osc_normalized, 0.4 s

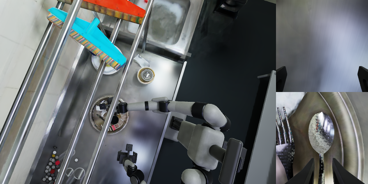R 653 -40 39, 60 5 -80, 41 -88 25, 23. L 381 268 122, 13 -13 -98, -98 -16 -10, 90. Camera 420 -110 1081, 2 -8 -100, -95 -31 0

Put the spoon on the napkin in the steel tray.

[-0.015, -0.006, 0.017, -0.004, 0.002, -0.003, 0.46, 0.000, 0.000, 0.000, 0.000, 0.000, 0.000, -1.00]
